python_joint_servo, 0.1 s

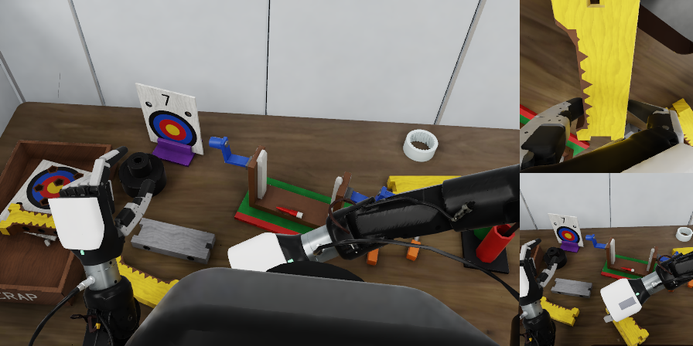R joints -84 -29 109 -11 -46 -11 -17, 318 31 85, 18 14 -97, -47 88 4, 42, tips -5 109 185, -5 171 180, -14 122 115, -33 124 111, -52 128 109. L joints 6 4 -1 -8 51 -5 40, 444 233 233, 88 -47 5, 16 39 91, 61, tips 10 101 185, 8 180 179, 17 123 114, 36 124 110, 55 128 108. Camera -3 21 815, 61 2 -79, 4 -100 0
right.servo_j([-1.471, -0.510, 1.901, -0.192, -0.796, -0.195, -0.299])
right.gripper.move(0.042)
right.move_thumb(-0.005, 0.109, 0.185)
right.move_index(-0.005, 0.171, 0.180)
right.move_middle(-0.014, 0.122, 0.115)
right.move_ring(-0.033, 0.124, 0.111)
right.move_little(-0.052, 0.128, 0.109)
left.servo_j([0.102, 0.078, -0.013, -0.139, 0.883, -0.090, 0.698])
left.gripper.move(0.061)
left.move_thumb(0.010, 0.101, 0.185)
left.move_index(0.008, 0.180, 0.179)
left.move_middle(0.017, 0.123, 0.114)
left.move_ring(0.036, 0.124, 0.110)
left.move_little(0.055, 0.128, 0.108)

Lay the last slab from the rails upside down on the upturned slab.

right.servo_j([-1.431, -0.465, 1.936, -0.159, -0.859, -0.164, -0.287])
right.gripper.move(0.024)
right.move_index(-0.005, 0.172, 0.180)
left.servo_j([0.101, 0.096, -0.028, -0.132, 0.869, -0.087, 0.714])
left.gripper.move(0.067)
left.move_thumb(0.010, 0.101, 0.184)
left.move_index(0.008, 0.179, 0.179)
